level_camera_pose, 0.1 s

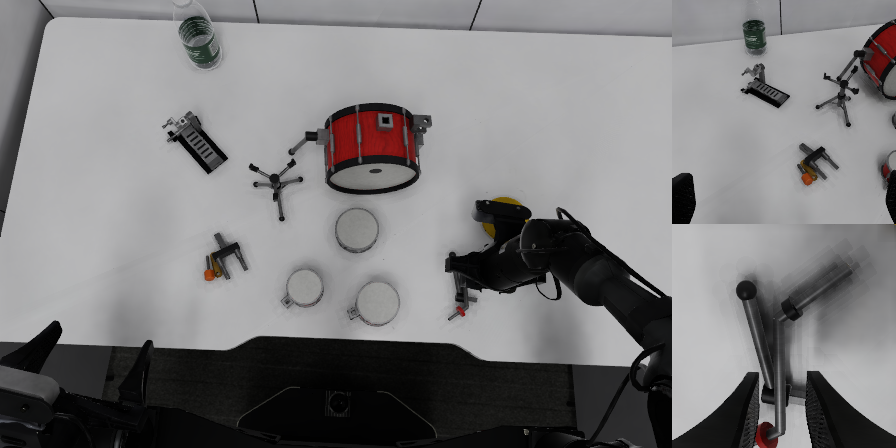R 215 820 138, -19 98 -3, 98 19 -9, 23. L -263 602 27, 17 50 85, 98 1 -20, 99. Camera 864, 0 96 27, 100 0 0
R554705284481598497598519491023 L434651257517550585598501480099

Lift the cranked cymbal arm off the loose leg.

R554708283481598496598519492022
